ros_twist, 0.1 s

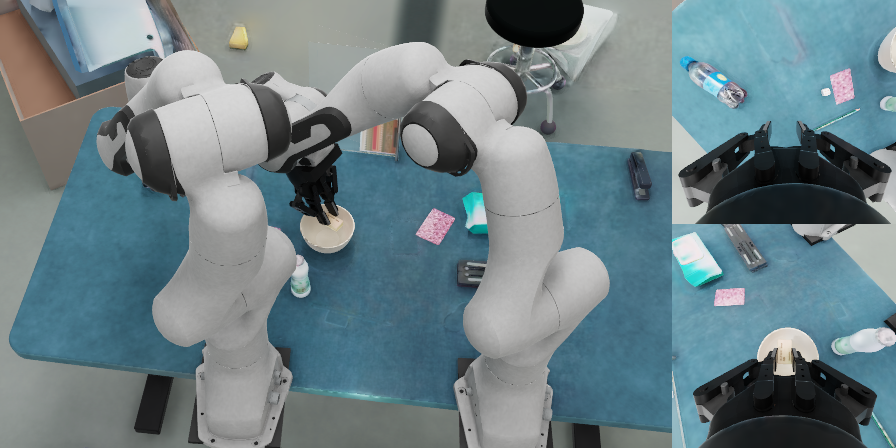R 339 112 90, -25 -40 -88, -85 53 0, 21. L 355 428 143, 0 0 -100, -53 -85 0, 40. Camera -701 26 1492, 58 4 -81, 6 -100 0

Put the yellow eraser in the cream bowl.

right_twist: {linear: {x: 0.008, y: 0.012, z: -0.085}, angular: {x: 0.00, y: 0.00, z: 0.00}}
right_gripper: {position: 0.000}
left_twist: {linear: {x: 0.000, y: 0.000, z: 0.000}, angular: {x: 0.00, y: 0.00, z: 0.00}}
left_gripper: {position: 0.040}
